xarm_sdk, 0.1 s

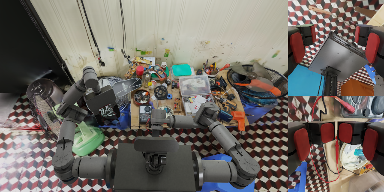R 405 -23 37, 43 -1 -90, 90 0 43, 2. L 377 304 173, -16 -10 -98, 51 -86 0, 106. Camera -133 34 1333, 52 2 -85, 3 -100 -1
right.set_servo_cartesian([404.9, -23.2, 37.4, 154.6, 0.2, 89.8])
right.set_gripper_position(15)
left.set_servo_cartesian([377.3, 303.9, 173.3, 179.7, 10.6, 30.5])
left.set_gripper_position(850)

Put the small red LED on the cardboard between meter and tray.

right.set_servo_cartesian([405.8, -23.1, 35.3, 154.3, 0.0, 89.2])
right.set_gripper_position(0)
left.set_servo_cartesian([377.2, 304.0, 173.2, 179.8, 10.7, 30.5])
